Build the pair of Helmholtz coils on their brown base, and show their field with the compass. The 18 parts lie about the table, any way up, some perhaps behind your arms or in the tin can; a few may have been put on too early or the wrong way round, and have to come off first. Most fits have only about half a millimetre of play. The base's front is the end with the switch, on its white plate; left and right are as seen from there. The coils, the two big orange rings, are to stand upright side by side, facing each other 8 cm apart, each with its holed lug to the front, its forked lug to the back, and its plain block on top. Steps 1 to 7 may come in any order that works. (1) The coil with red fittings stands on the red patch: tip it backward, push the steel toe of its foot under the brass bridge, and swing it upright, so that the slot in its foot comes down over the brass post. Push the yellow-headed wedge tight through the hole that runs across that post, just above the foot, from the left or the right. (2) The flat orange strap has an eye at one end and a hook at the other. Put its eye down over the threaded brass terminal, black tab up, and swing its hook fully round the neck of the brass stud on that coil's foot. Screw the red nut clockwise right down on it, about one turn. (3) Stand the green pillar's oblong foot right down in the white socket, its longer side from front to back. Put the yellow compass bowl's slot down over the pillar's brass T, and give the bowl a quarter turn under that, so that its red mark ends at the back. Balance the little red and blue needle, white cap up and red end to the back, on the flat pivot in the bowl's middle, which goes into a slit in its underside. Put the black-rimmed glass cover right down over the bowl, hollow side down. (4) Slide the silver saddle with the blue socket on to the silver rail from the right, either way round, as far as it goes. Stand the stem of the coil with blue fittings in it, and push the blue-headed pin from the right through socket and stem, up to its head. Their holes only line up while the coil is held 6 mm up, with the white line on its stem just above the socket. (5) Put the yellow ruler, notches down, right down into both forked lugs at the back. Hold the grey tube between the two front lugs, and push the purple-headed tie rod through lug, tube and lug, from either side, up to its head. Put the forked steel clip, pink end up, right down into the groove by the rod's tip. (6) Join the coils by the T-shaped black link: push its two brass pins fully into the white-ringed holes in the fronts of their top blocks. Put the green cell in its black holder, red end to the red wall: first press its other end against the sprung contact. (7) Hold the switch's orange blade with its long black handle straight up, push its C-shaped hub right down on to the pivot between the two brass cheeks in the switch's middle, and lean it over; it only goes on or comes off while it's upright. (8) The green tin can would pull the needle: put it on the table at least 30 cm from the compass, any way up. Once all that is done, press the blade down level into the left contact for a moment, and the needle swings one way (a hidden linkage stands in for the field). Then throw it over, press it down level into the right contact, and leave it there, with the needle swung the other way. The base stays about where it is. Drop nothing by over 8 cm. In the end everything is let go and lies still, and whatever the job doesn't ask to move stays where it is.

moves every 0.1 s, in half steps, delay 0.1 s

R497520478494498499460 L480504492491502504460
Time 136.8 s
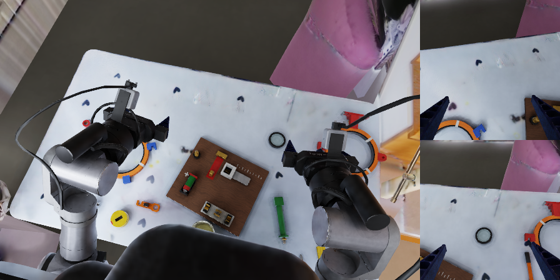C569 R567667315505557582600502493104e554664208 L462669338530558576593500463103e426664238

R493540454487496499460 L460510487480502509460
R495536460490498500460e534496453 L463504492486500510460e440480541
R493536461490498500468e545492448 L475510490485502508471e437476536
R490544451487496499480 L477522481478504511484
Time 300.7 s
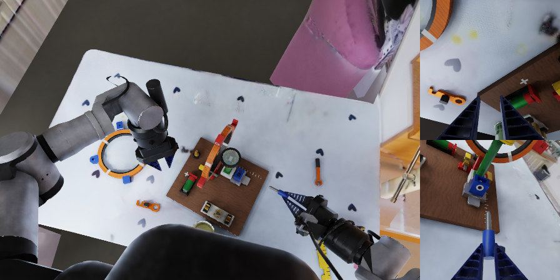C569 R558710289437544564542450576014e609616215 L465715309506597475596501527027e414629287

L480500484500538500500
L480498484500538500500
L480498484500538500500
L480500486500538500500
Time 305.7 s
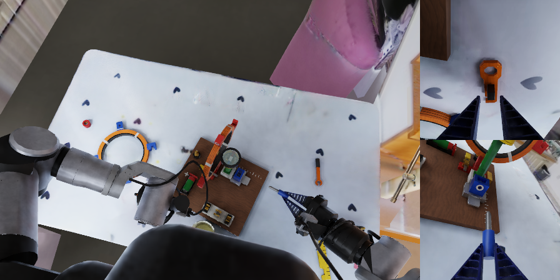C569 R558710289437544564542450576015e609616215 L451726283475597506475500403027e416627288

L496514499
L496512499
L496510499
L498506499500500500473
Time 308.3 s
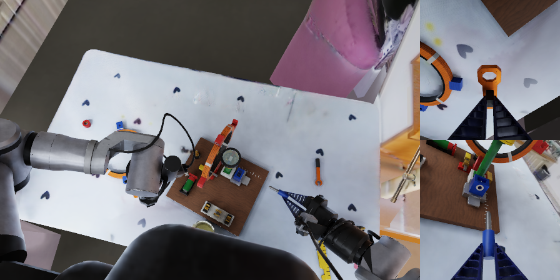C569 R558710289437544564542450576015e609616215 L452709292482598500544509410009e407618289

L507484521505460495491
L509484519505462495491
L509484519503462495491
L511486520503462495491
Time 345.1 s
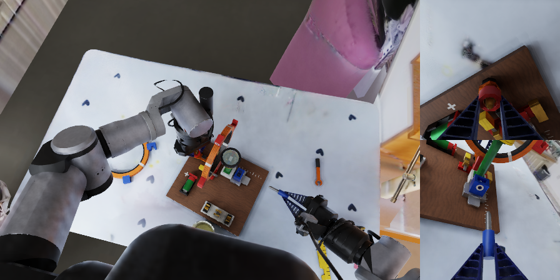C569 R558710289437544564542450576015e609616215 L491722324500600499595500532026e441630291

L499504502502602500490
L500504502500560500490
L500500502500514500490
L500498502
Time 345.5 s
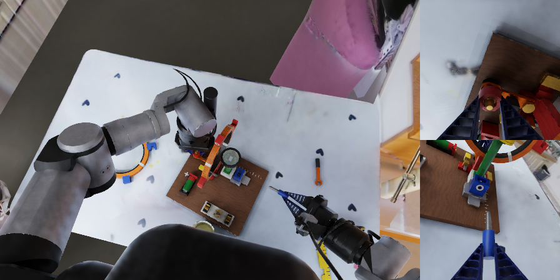C569 R558710289437544564542450576015e609616215 L491722324500600499599500488026e443629291

L500496502
L500500500
hold
hold
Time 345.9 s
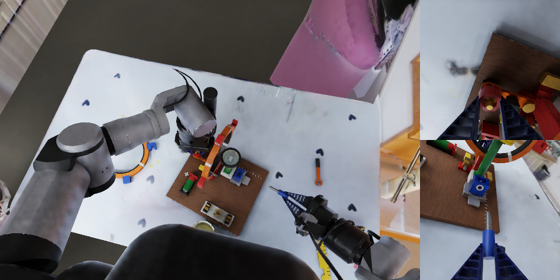C569 R558710289437544564542450576015e609616215 L491722324500600499599500488026e443629291

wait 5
L500500500500500500514
L500500502500500500511
L500500502500500500509
hold
L500500500500456502500
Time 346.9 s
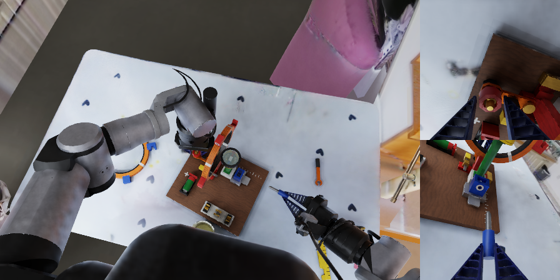C569 R558710289437544564542450576015e609616215 L491722325500600499599500488035e442629291

L500500500500410502500
L501500498500396500500
L500500498500398498500
L500500498500398498500
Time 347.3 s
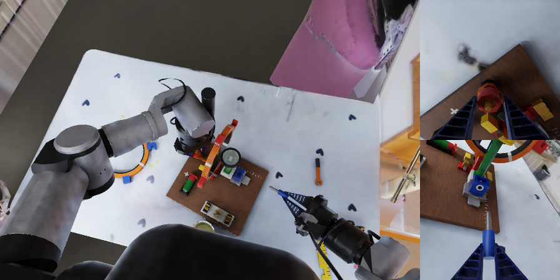C569 R558710289437544564542450576015e609616215 L491722325500600500582500557035e441631290

L499500496498398500500
L501498496498398500500
L501500498500396500500
L501500498500396500500
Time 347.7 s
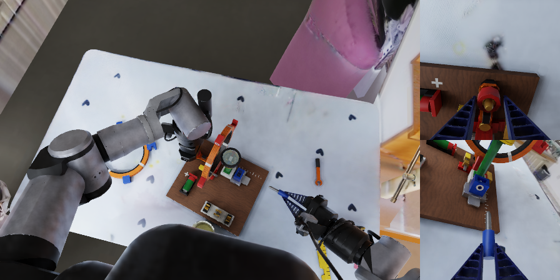C569 R558710289437544564542450576015e609616215 L491722325500600500518500598035e438634289

L500500498500398500500
L503500497500398498500
L503500495500398498500e503528479
L503500495498442499464e505522485
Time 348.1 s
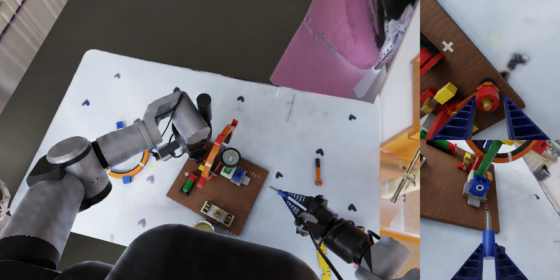C569 R558710289437544564542450576015e609616215 L490722325500600501443499582035e437637286

L504500493498486499464
L500498500500500500475
L500500500500500500475
L500500500500500500475
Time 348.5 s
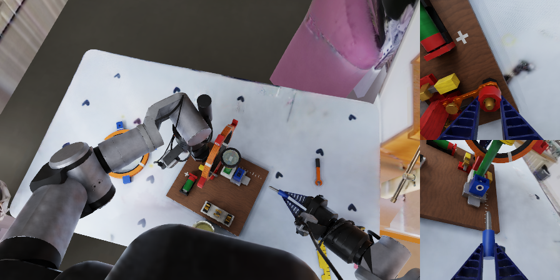C569 R558710289437544564542450576015e609616215 L491722325500600500439500579026e437638285

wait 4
L500500500500544500490
L500502500500590500490
L498506500500602500490
L498508500500602500490
L498506500500602500490
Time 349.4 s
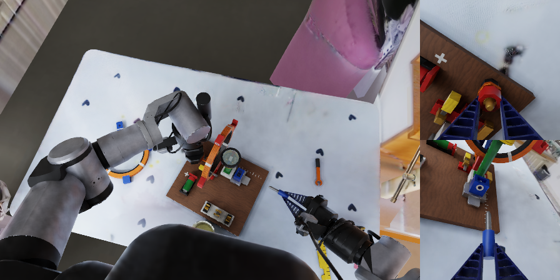C569 R558710289437544564542450576015e609616215 L491722324500600500506500600026e438636287

L498504500500604500490
L498500500500602500490
L498498500500602500490
L499500502500604500490
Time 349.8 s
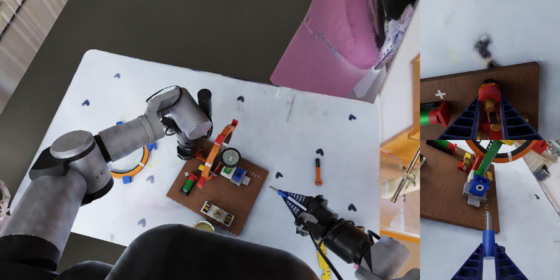C569 R558710289437544564542450576015e609616215 L491723324500600499575500566026e439633289

L500500500500500500490
L500500500500500500474
L502500500500522498474
L500500500500512500474
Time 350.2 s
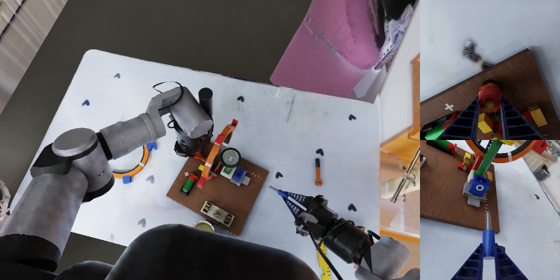C569 R558710289437544564542450576015e609616215 L491723324501600499586500550027e440632290

hold
hold
L502500500500500500514
L502500500500500500511
L500500500500500500509
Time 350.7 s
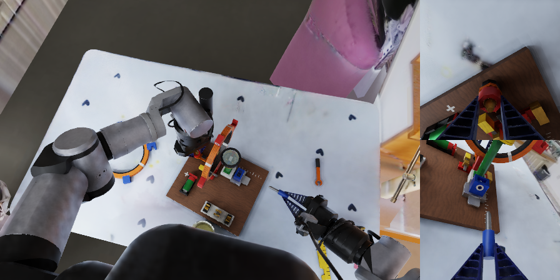C569 R558710289437544564542450576015e609616215 L491723324501600499586500550036e440631290

hold
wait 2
L498470499
L495440497502500501500
L475448491514504505507
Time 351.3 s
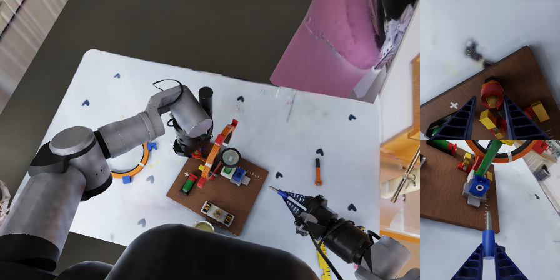C569 R558710289437544564542450576015e609616215 L490717324499600500586501551036e436630290

L455472482525510509507
L435498470529512511505
L436508466529512511500
L456510471518508508500
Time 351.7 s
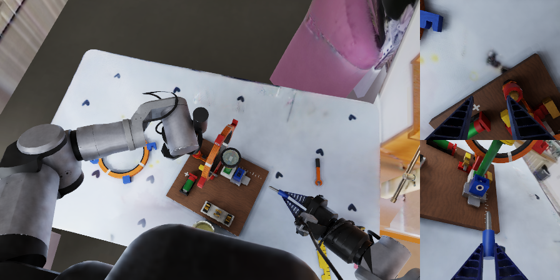C569 R558710289437544564542450576015e609616215 L478714321493597521589497546043e423629290

L459508473518508508500
L443508477527508510500
L452510472516508508500
L455510474518508508500
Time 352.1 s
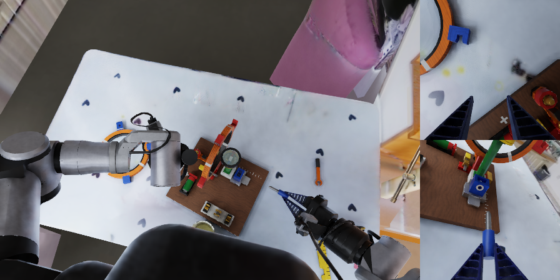C569 R558710289437544564542450576015e609616215 L468716317488593535592496540043e414630286

L444508480528508512500
L454512470517506510500
L455508474518506508500
L441508477527508510500
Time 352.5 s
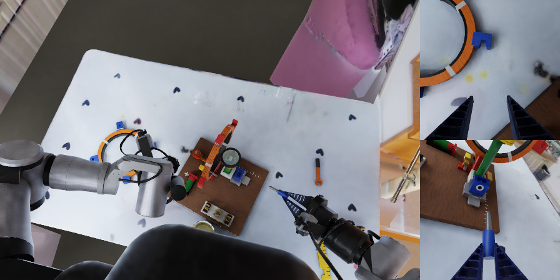C569 R558710289437544564542450576015e609616215 L459716315485584553593495535043e409632282

L450514471517506510500
L452512472519506510500
L442506479527506510500
L450514471517504510500
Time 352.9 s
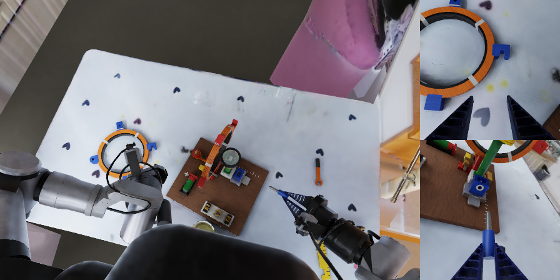C569 R558710289437544564542450576015e609616215 L448718310482572567595496530043e404635277

L458510479516504508500
L459506485520506508500
L452512479515506511500
L464508486512504507500
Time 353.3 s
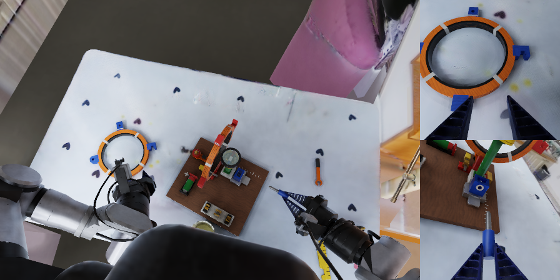C569 R558710289437544564542450576015e609616215 L440719307482562577597498525043e401639272

L471504489512502505500e484516469
L475504490509500504500e483516465
L477506491507500504500
L483502496507500504500
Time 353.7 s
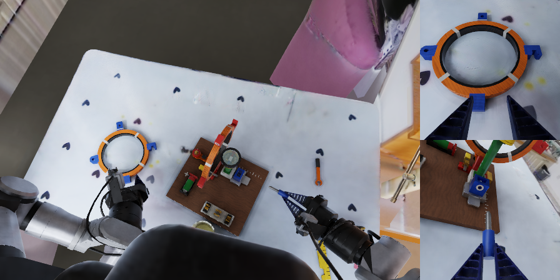C569 R558710289437544564542450576015e609616215 L435720305481555581597499523043e399641267

L485502495505500503500
L486502495504502501500e486508475
L486502495505502503500e484510469
L484504494505500503500
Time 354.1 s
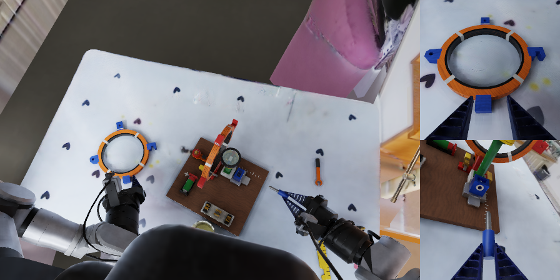C569 R558710289437544564542450576015e609616215 L433720304481552583598500522043e397642264

L489502498
L494502499
hold
hold
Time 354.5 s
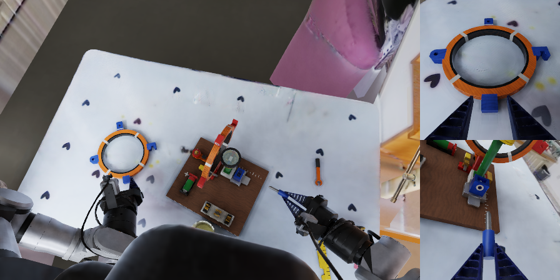C569 R558710289437544564542450576015e609616215 L432721304481551584598500522043e397643261

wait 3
L501516496
L500526492
L502528491
L501522494
L500518500e501514477
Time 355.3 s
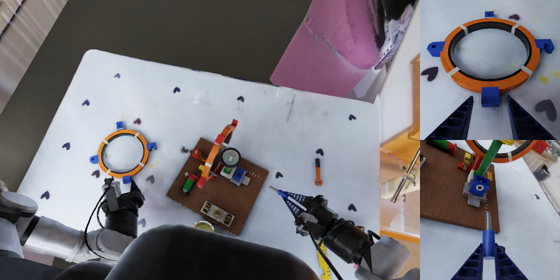C569 R558710289437544564542450576015e609616215 L432725303481551584598500522043e398645260

L497514505e497510478
L496510507
L500508508
L500508508
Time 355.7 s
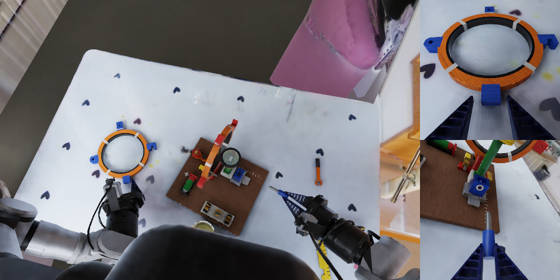C569 R558710289437544564542450576015e609616215 L432728303481551584598500522043e398647257

L500508508
L499506506e499506488
L501502504500500500460e499506488
L498500500500498502460
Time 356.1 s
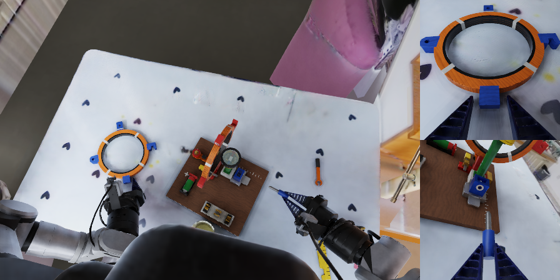C569 R558710289437544564542450576015e609616215 L431729304481551584598500522030e398647257

L500500502500500502470
L500500502500500500477
L500500500500500500477
L500500500500500500477
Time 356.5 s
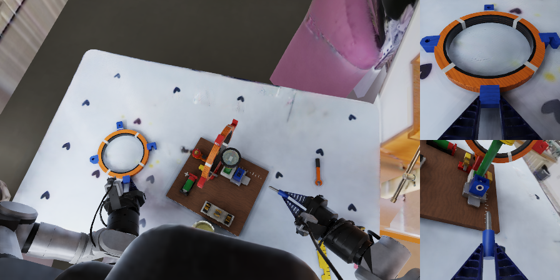C569 R558710289437544564542450576015e609616215 L432729305481551584598500522024e397646256

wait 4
L500472502
L502446501
L517426510496496493490
L530420515491496488490
L536424522490496486490
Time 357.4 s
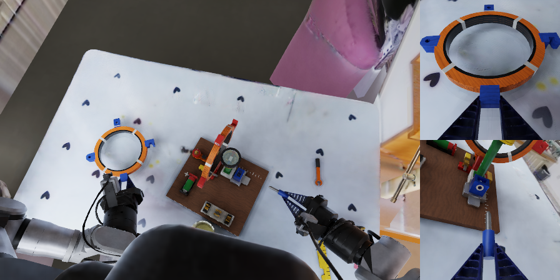C569 R558710289437544564542450576015e609616215 L433717305481554582597498524024e393642259

L536434520489496486490e484476510
L524462513494498491490e489490498
L510484506
hold
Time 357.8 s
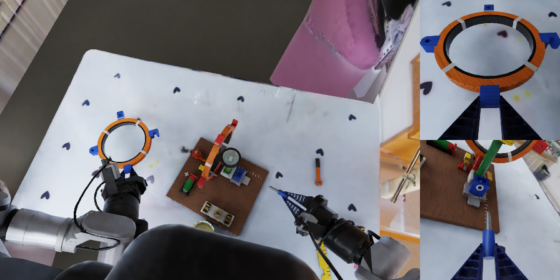C569 R558710289437544564542450576015e609616215 L438709308483559579596493526024e391638261

hold
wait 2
L517468510494496493490
L533438519489494486490
L553408531487494479490
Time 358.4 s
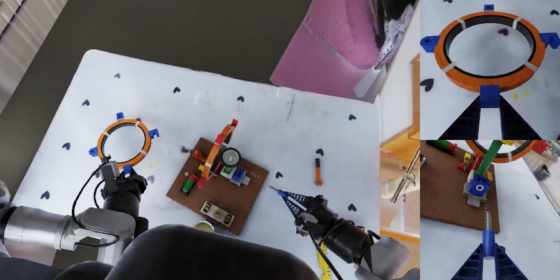C569 R558710289437544564542450576015e609616215 L441704309484564575595491529024e391635264

L556400530482492477490
L562394535484492475490
L562394537486492475490
L558392538486492477490
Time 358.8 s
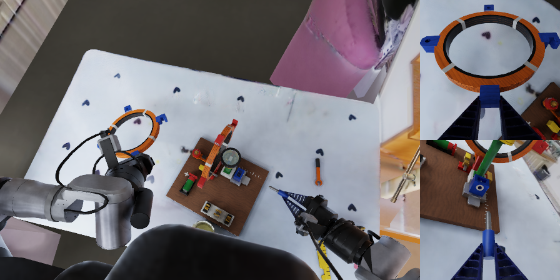C569 R558710289437544564542450576015e609616215 L451685314490577563591481537024e393628274

L558392538484492477490
L558392538484492477490e527426561
L556394538484492477490e526414558
L553394541487490479490
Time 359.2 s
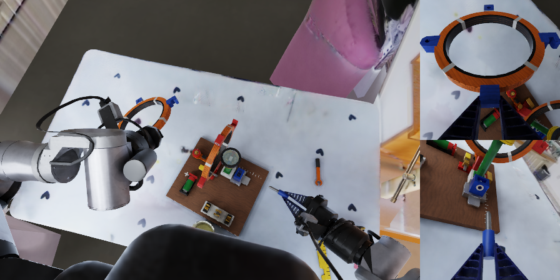C569 R558710289437544564542450576015e609616215 L463664319500586551585473545024e399617284

L554396538484490477490
L557398534482490477490e535432535
L559398531482490477490e534422531
L562400526483488479490
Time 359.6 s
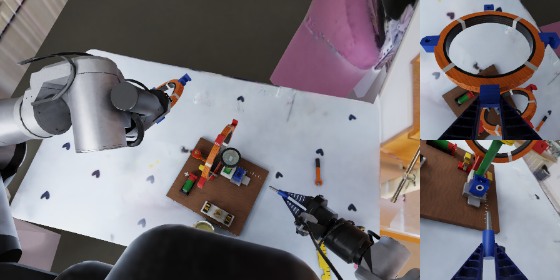C569 R558710289437544564542450576015e609616215 L474644325511591540577467554024e407604292

L568406517481490480490
L577408504481490480490
L580414498481490482490e557432515
L587422487482492484490e560426510
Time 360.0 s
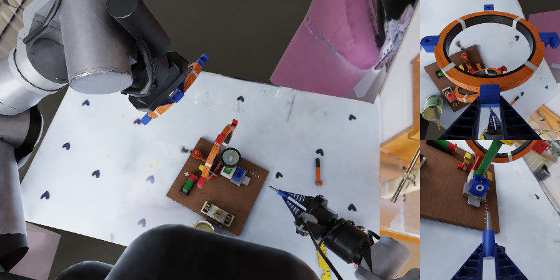C569 R558710289437544564542450576015e609616215 L490626325521594527569466564024e420593297

L585428484485492487490
L578446475487494491490
L566460476490494494490
L559468474490496494490e539454493
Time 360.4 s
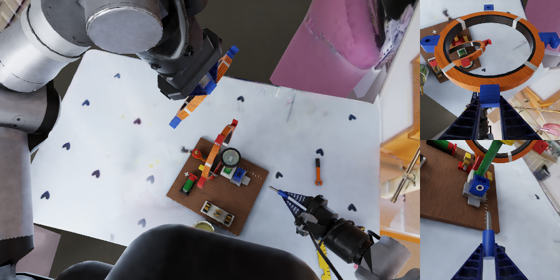C569 R558710289437544564542450576015e609616215 L505614321527594520563468570024e431583298

L539478483493498496490e514456490
L536480487496496499490
L550480476493496497490
L563474464493498496490
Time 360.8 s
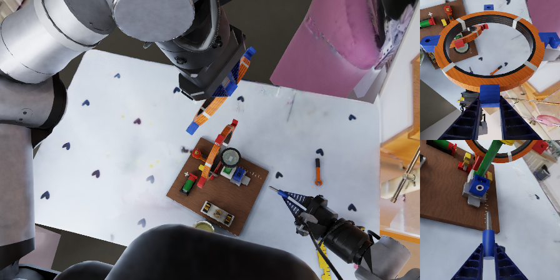C569 R558710289437544564542450576015e609616215 L515610316529595515561470573024e438576296

L540482480e523464486
L540484480493498497490e523460484
L548482478493494497490
L562478467491496498490
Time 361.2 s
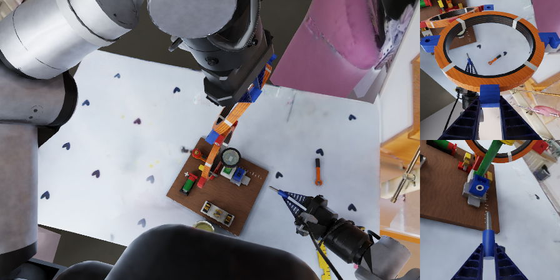C569 R558710289437544564542450576015e609616215 L524606311531595511559472576024e445571294

L540484478495498497490
L536508479491496496490
L547528472484494494490
L553536465480496494490e526512498
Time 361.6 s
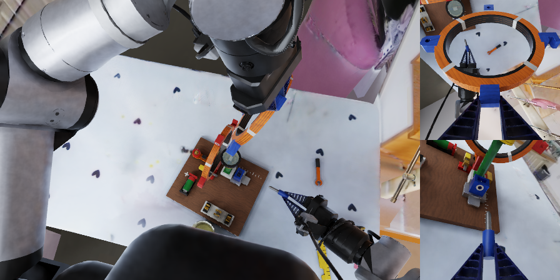C569 R558710289437544564542450576015e609616215 L534606305533594505556476579024e451571293

L530550479483496496490e502522508
L510566491487496497490
L501578494485496495490
L501550496491498496490
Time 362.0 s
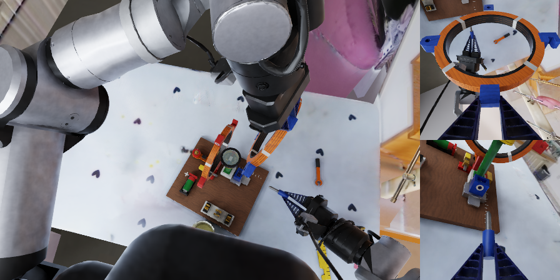C569 R558710289437544564542450576015e609616215 L538618302537593495554483583024e451577295

L497550497491498498490
L497560495489498496490
L493578496485496497490
L497550497491498498490
